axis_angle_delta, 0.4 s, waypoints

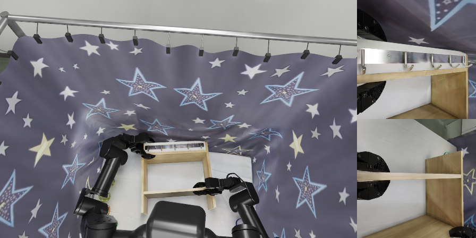R 254 -106 174, -8 70 -71, 99 11 0, 15. L 472 155 189, 8 -63 -77, -99 -12 0, 76. Camera 72 7 1406, 45 1 -89, 6 -100 2

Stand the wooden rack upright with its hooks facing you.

right position: -1.0 0.0 2.6; rotation: 0.09 -0.98 0.18 2.2; gripper: 0.0
left position: -0.9 -0.1 3.5; rotation: -0.01 -1.00 -0.06 2.1; gripper: 3.4
